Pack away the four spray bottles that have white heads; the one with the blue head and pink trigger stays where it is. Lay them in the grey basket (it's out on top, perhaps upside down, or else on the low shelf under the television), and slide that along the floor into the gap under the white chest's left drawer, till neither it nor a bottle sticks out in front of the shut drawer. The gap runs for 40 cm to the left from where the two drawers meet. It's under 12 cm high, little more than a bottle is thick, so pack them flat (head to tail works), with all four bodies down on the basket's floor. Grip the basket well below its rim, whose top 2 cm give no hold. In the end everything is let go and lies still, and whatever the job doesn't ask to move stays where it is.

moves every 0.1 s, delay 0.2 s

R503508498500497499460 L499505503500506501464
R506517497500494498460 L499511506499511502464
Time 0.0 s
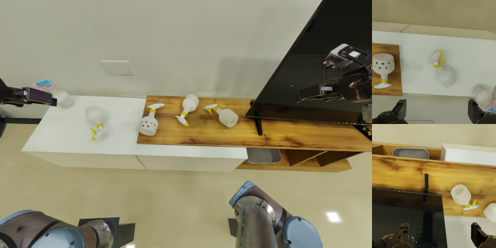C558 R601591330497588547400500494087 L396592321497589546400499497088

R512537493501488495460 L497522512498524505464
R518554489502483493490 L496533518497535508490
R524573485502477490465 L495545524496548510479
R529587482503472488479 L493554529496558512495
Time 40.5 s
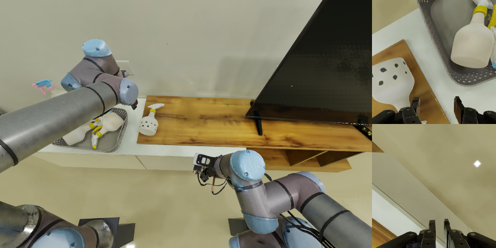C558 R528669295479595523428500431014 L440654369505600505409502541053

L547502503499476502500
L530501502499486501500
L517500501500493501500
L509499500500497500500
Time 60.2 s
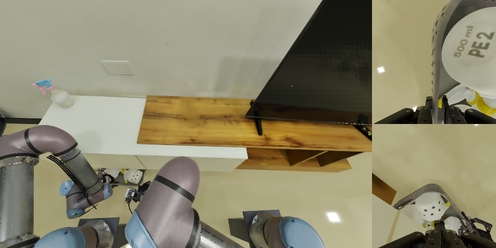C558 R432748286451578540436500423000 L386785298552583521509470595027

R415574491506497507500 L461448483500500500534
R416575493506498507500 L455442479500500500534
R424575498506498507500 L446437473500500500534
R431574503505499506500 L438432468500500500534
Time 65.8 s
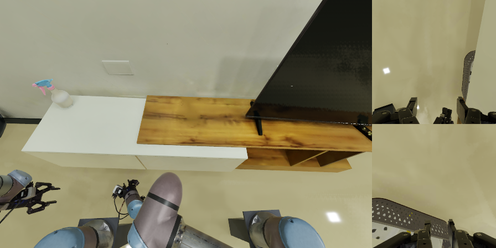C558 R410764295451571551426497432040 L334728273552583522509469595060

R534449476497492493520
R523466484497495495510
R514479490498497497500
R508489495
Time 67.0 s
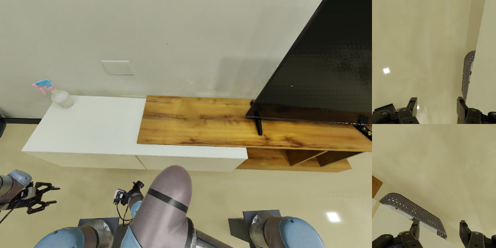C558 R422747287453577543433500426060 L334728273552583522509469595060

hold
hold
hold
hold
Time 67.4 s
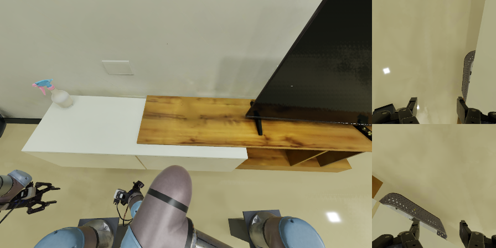C558 R422746287453577543433500426060 L334728273552583522509469595060

hold
hold
hold
hold
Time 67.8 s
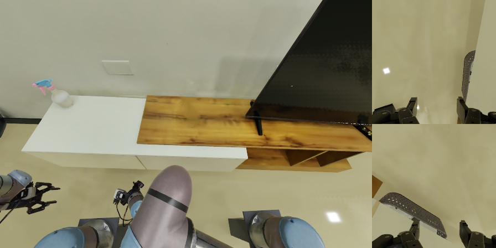C558 R422746287452577543433500426060 L334728273552583522509469595060

done
